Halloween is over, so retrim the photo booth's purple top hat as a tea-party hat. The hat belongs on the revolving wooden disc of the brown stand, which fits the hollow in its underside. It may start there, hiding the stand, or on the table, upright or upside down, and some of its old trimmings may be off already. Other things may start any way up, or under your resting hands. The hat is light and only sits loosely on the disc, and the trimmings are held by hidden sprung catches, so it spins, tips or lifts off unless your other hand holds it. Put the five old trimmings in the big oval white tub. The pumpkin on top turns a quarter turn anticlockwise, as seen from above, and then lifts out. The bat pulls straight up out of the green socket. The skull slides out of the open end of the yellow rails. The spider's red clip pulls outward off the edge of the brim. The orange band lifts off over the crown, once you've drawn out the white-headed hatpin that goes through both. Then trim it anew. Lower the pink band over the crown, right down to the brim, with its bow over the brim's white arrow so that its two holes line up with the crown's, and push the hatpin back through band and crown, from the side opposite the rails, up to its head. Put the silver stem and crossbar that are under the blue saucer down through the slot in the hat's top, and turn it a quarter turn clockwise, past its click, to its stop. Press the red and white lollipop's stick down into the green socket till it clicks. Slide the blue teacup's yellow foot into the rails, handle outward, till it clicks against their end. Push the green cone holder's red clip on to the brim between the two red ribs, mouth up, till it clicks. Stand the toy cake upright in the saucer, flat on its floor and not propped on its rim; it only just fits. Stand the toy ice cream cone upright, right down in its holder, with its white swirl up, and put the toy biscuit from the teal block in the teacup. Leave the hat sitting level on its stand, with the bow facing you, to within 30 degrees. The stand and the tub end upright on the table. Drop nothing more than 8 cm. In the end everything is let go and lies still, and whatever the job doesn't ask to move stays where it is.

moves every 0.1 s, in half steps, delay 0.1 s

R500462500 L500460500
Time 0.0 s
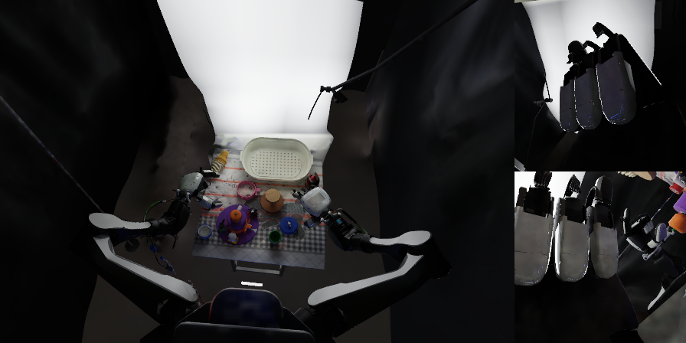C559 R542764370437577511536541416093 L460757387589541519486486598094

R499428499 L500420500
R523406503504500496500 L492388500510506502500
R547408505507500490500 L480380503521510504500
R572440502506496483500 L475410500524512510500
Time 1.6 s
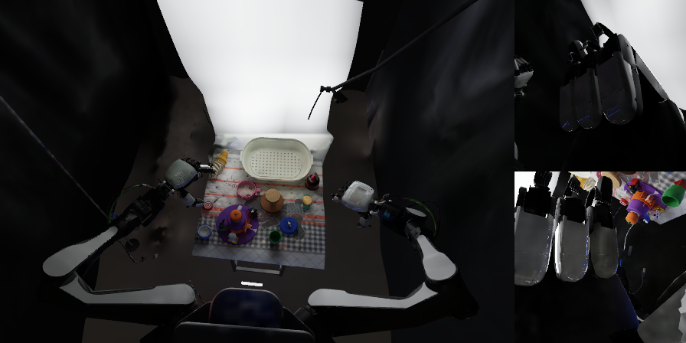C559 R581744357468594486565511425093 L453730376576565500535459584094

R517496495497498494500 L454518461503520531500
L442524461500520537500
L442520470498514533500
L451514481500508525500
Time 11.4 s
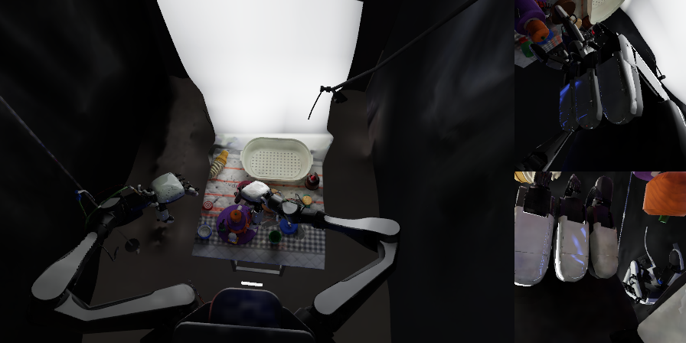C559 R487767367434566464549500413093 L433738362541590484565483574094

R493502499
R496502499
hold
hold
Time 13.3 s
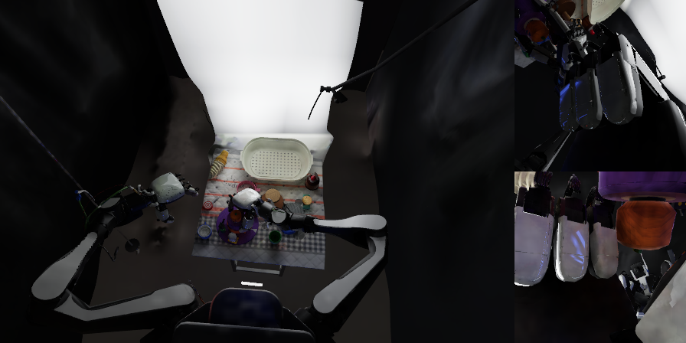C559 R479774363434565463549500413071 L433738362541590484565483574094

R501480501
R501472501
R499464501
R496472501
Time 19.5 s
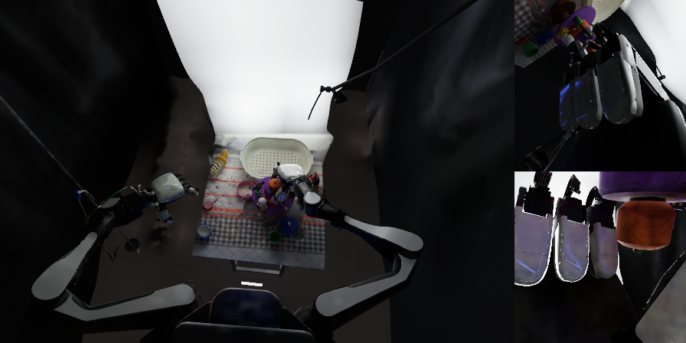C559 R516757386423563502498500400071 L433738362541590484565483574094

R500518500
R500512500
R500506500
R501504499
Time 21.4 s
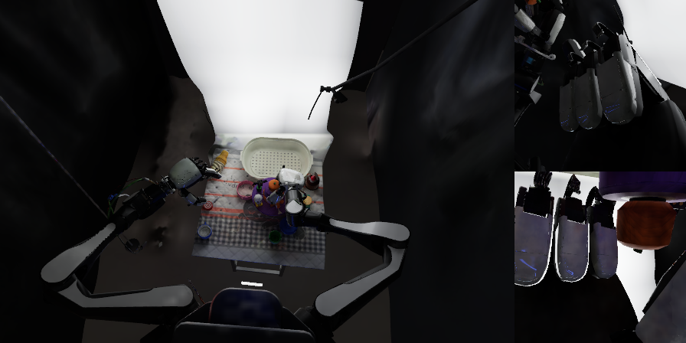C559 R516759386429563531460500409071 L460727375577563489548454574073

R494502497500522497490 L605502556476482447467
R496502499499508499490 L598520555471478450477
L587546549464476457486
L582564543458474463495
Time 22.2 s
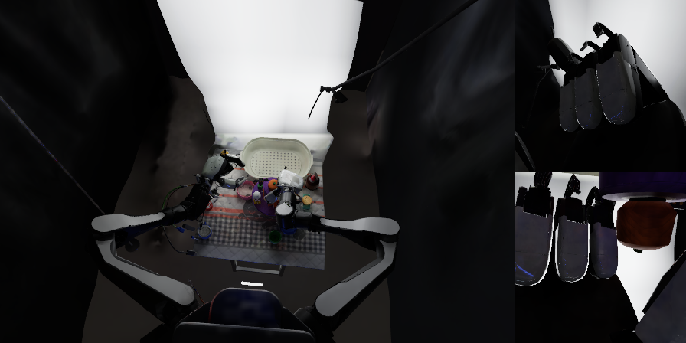C559 R515759386434563541448500415071 L486741396598517512492479597037

L541576488469490494500
L534560486475492497500
L521534490487496498500
L513514493
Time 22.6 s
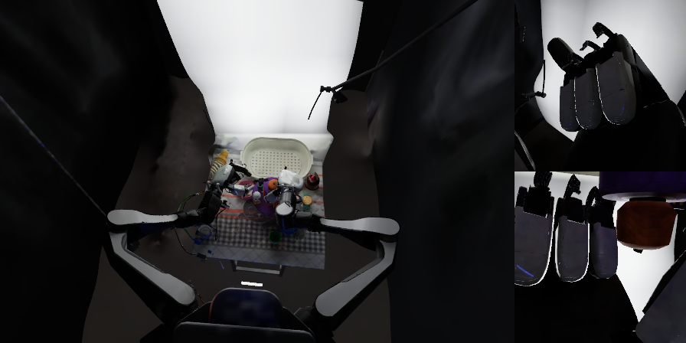C559 R515759386434563541448500415071 L492754395597517517483499599037

L506504497
L501504499
L501504499
L503504497
L503504497
L503504497
L503504497
L503504497
L503502497
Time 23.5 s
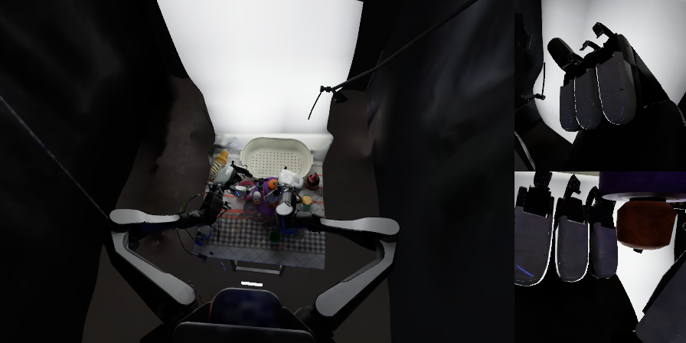C559 R515759386434563541448500415071 L492755394597517517483500599036

L501502499
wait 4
L515504507500506500500
L531508514500510497500
L537510515500510497500
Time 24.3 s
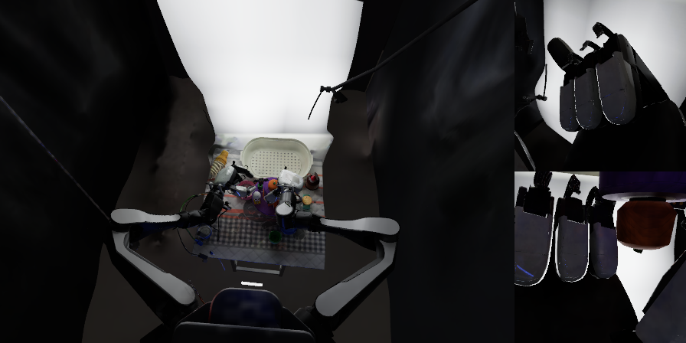C559 R515759386434563541448500415071 L494756395597517515485500599036

L538508510501506499500
L537506506
L535504505
L524500502499500499466
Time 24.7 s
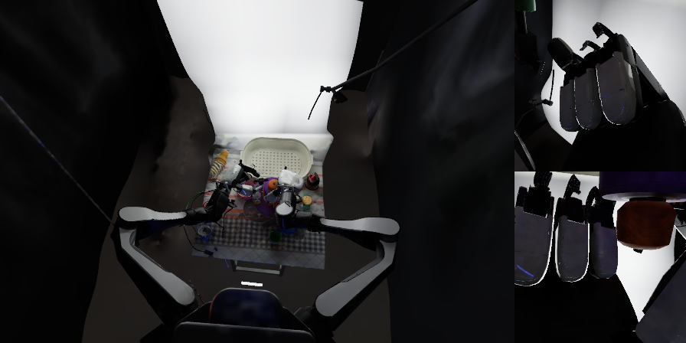C559 R515759386434563541448500415071 L500758397598516511489499599036

L511500500499500499466
L504498501499500499479
L501498501500500500491
L501498501500500500491
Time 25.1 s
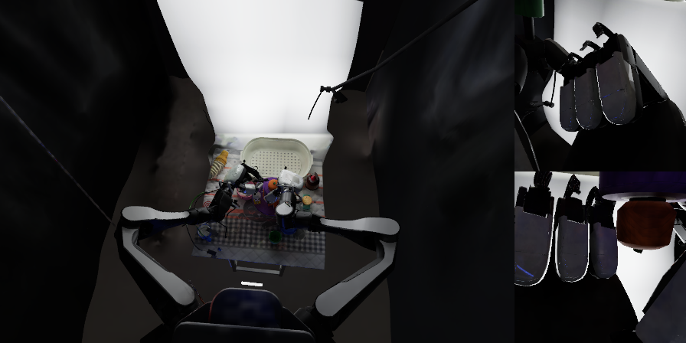C559 R515759386434563541448500415071 L502758397598516511489500599013

L501496501501500499491
L501488501
L501482501
L500470500
L499462501
L500450503
L500444503
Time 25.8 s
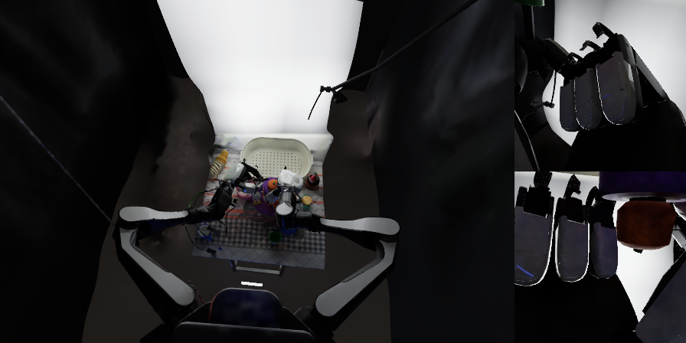C559 R515759386434563540448500415071 L502755397598518511489500599013

L499462501
L496482501
L497494500
hold
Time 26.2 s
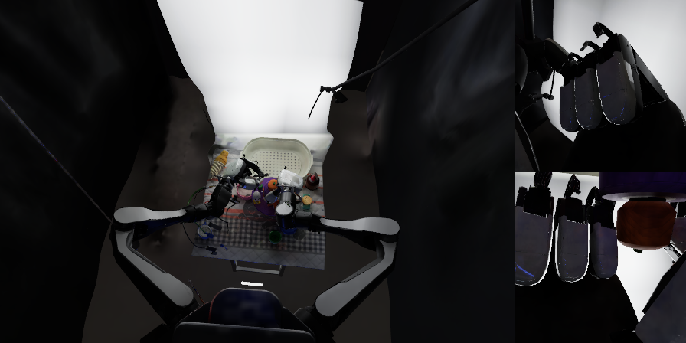C559 R515759386434563540448500415071 L502750397598516512488499599013

L500496500
hold
L500496500
L500496500
L499496501
L500496500
L500496500
L499496501
L500496500
L498488530506498511491
L495478558511496523491
L499472554510496516491
L497456557510496518491
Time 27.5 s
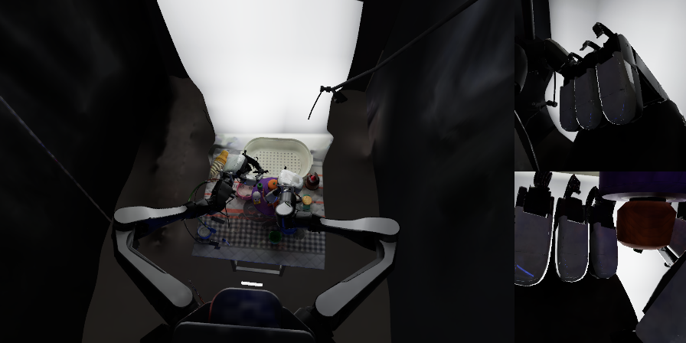C559 R515759386434563540448500415071 L501748403596526513488494599013

L494446559512498527491
L498476555508498528491
L497524548501496530491
L504536524496498518491
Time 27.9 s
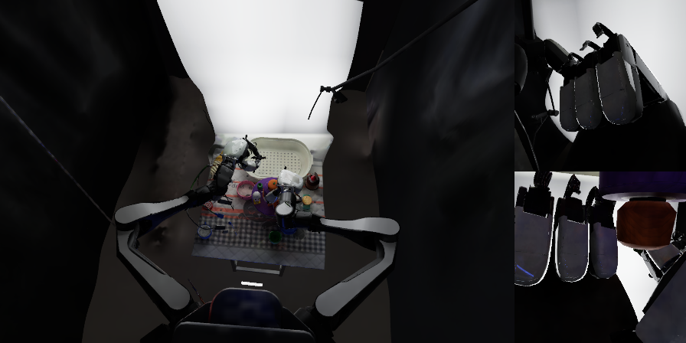C559 R515759386434563540448500415071 L499744414588544518488484598013

L513542516494500514491
L507558518494498520491
L505570523494498523491
L507570530497496525491
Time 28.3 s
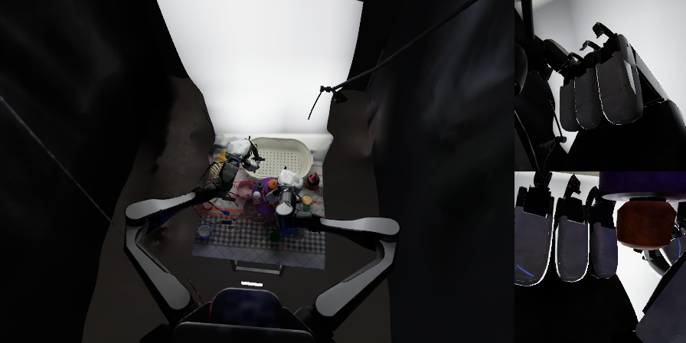C559 R515759386434563540448500415071 L499753418580557518488485598013

L507568535498496527491
L511556528498496521491
L512548535500496525491
L512542547503496531491
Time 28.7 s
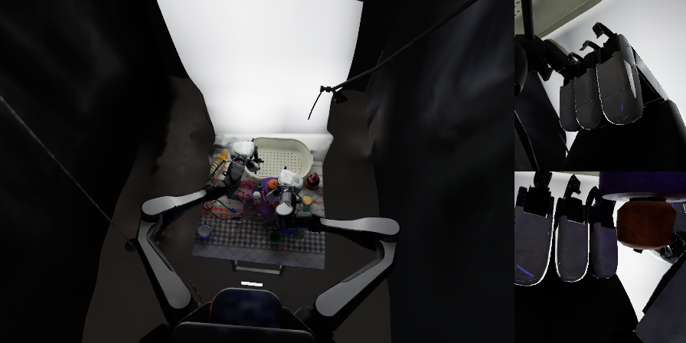C559 R515759386434563540448500415071 L498765424568571520489484598013

L514526534501496518491
L518514533501496516491
L514510537504498518491
L517506540505498517491
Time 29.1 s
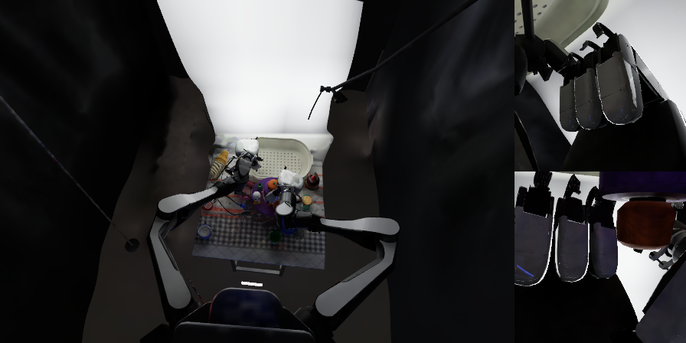C559 R515759386434563540448500415071 L498772432554581522489481597013

L514502526503498511491
L514510511
L511514503
L504516501
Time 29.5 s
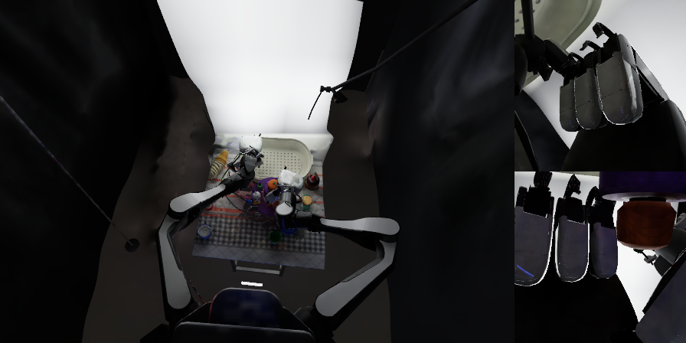C559 R515759386434563540448500415071 L500773436548584525489478597013

L500518500
L500518500
L501516499
L501516499
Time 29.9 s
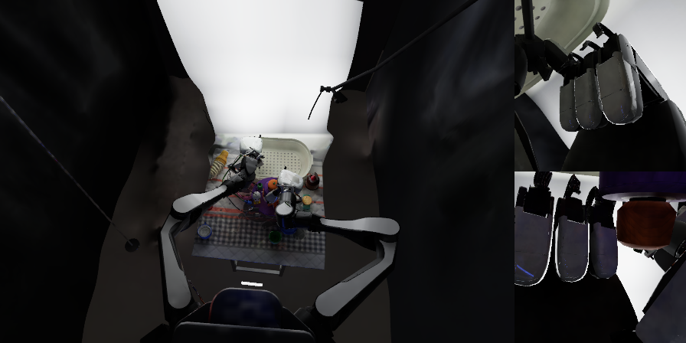C559 R515759386434563540448500415071 L500776436549584525488478597013

L501512499
L501506499500500500523
L501500501500500500523
L501498501500500500517
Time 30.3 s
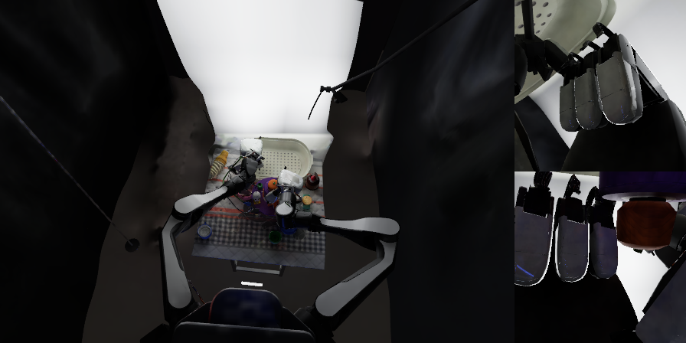C559 R515759386434563540448500415071 L500778436549584525488478597013

L500498500500500500511
L501498499500500500508
L503498500501500499506
L501498501501500499506
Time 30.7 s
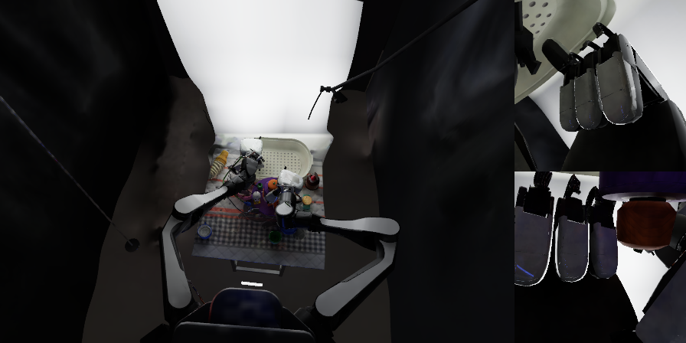C559 R515759386434563540448500415071 L500778436549584525488478597024

L500500500500502500505
L501500499500502500505
L499500499500500500505
L499500499500500500505
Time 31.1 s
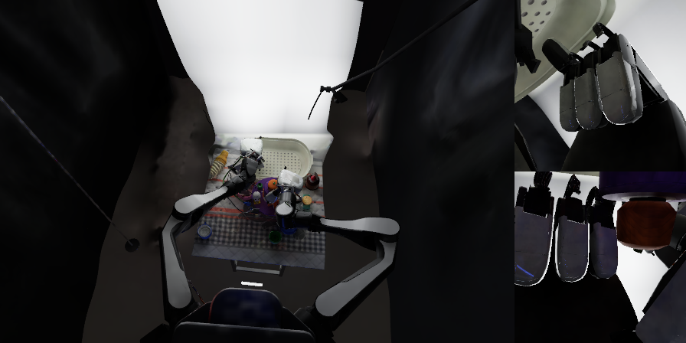C559 R515759386434563540448500415071 L501777436549584525489477597024

L497500500500500500505
L499472499499500501505
L499442499499500501505
L478430471494504489510
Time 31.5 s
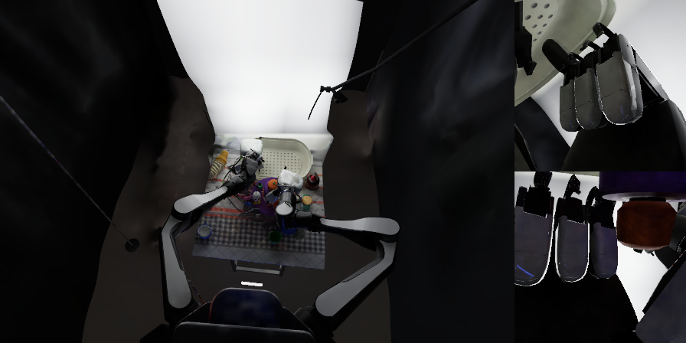C559 R515759386434563540448500415071 L500776435547585524489479597025

L451432444490508479510
L431434424489510472515
L426426421492508466513
L441420415495510466516
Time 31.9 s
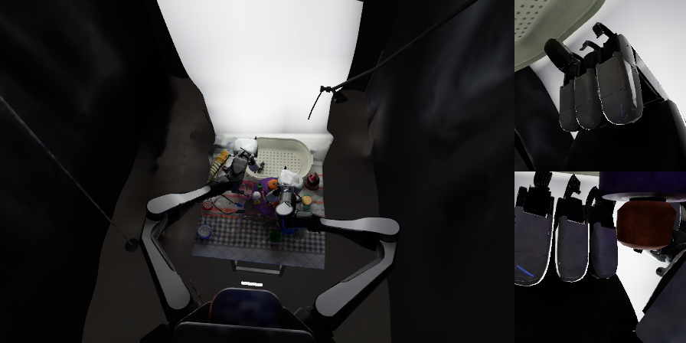C559 R515759386434563540448500415071 L496764424561578515493486599032

L459422406495512469513
L474452394493518479510
L483478385493520487507
L488510388492520497506
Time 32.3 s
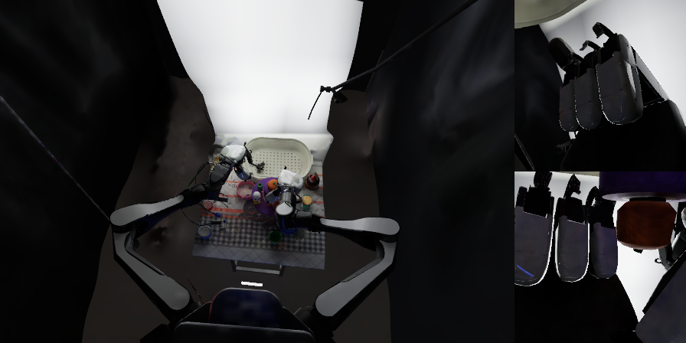C559 R515759386434563540448500415071 L491753406576564505500491600041

L488532391489520503505
L490524412491516503505
L489510432493510501505
L490500465496504501505
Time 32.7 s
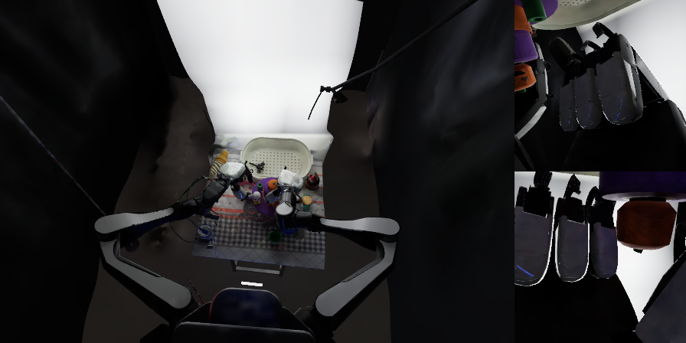C559 R515759386434563540448500415071 L491756388576564492513497599042

L493498487497500500505
L497498497500500500505
L499498499500500500505
hold
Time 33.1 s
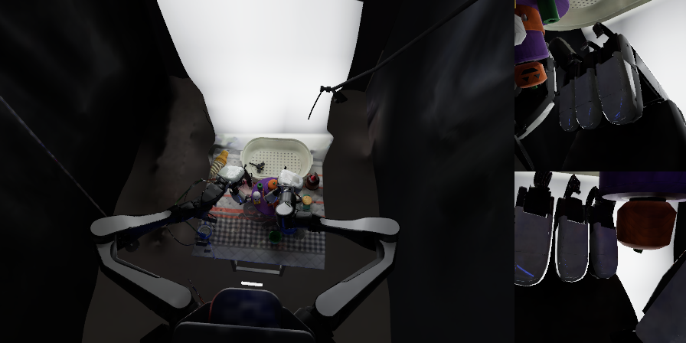C559 R515759386434563540448500415071 L490757385576564490514499599042

L511510497
L524520493499498499500
L531526492
L534524489
L531522492
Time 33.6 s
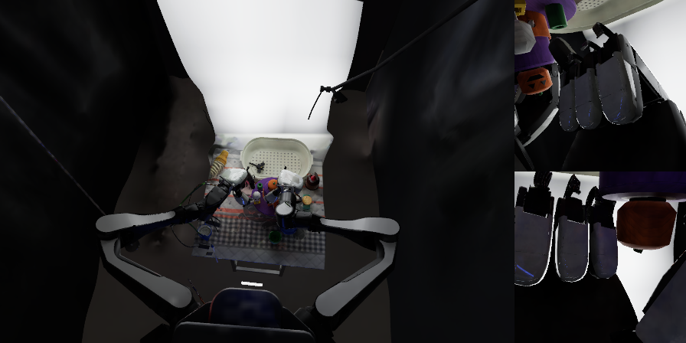C559 R515759386434563540448500415071 L494760384577564491513499599042

L527520496
L517514497500500500460
L509506497500500500460
L501502499500500500468
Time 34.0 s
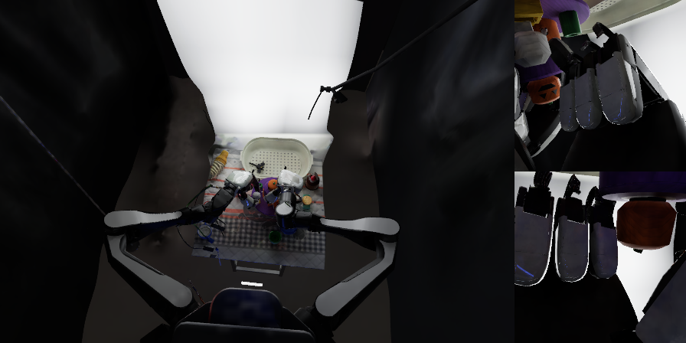C559 R515759386434563540448500415071 L498763383577564490513499599032

L500500500500500500475
L500500500500500500475
L500500500500500500475
R500500503 L500500489500498500490
R499500507 L503500477500496500490
R500500508 L505500468500496500490
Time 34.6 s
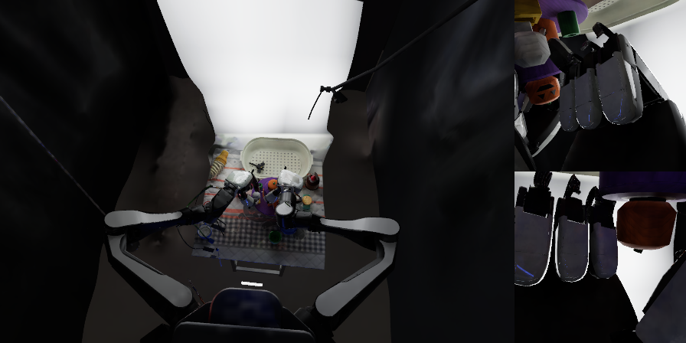C559 R515759386434563540448500415071 L497763383577563492511499599030

R501500510 L506500463499498501490
R501500507 L507500465
R506500506 L512500461494504497490
R511502506 L516502456494506497490
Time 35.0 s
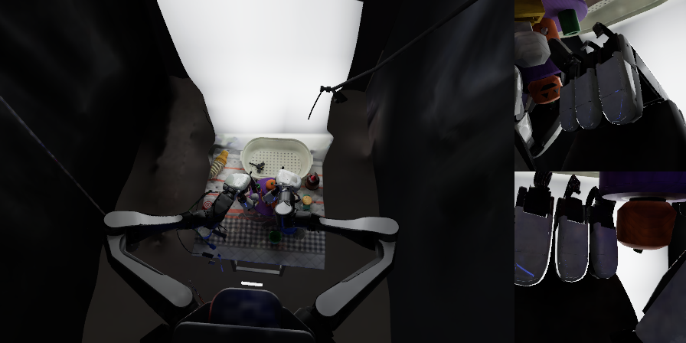C559 R513759386433563538451499413071 L496762382576565498505497600030

R513502504 L519500454494508497490
R514500503 L525500451494510497490
R517500503501506499490 L526500449493510496490
R518500504501506499490 L529500447493512496490
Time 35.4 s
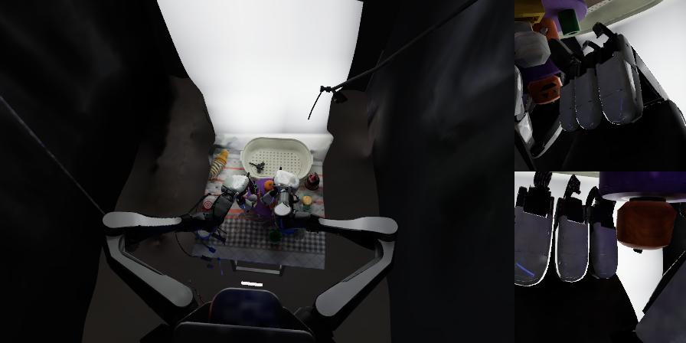C559 R511759385432563537453500412071 L494762380575566501502496600030

R520500506501508499490 L532502447493514496490
R521500507501508499490 L532502449493514496490
R523500509501510499490 L532502452493514496490
R524500510501510499490 L533502454492514494490
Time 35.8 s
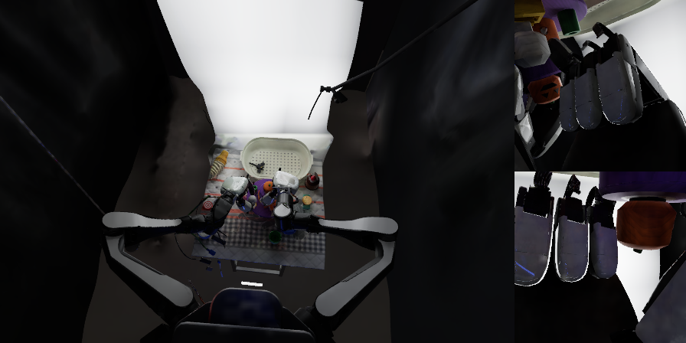C559 R511758384431563536454500411071 L494762379575566503501495600030

R523500512501510499490 L534502455492516494490
R523500512501510499490 L534502455492516494490
R523500512501510499490 L534502455492514494490
R523500512501510499490 L534502455492514494490
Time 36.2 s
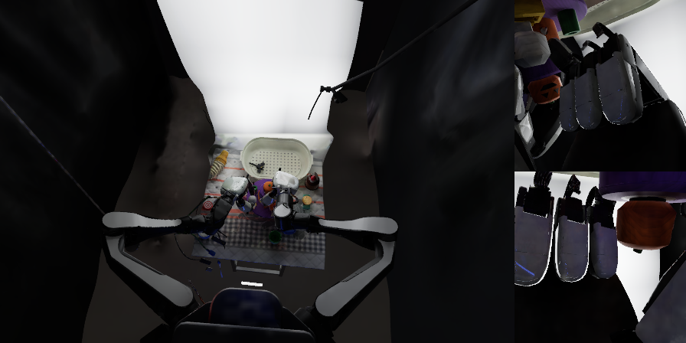C559 R511759384432563536453500412071 L494762379575566503501495600030

R523500512500510500490 L534502455492516494490
R523500512500508500490 L534502455492516494490
R523500512501508499490 L533502456492514494490
R523500512501510499490 L533502454490514496490
R523500512501510499490 L533502454490516496490
R523500512501510499490 L534500455492516494490
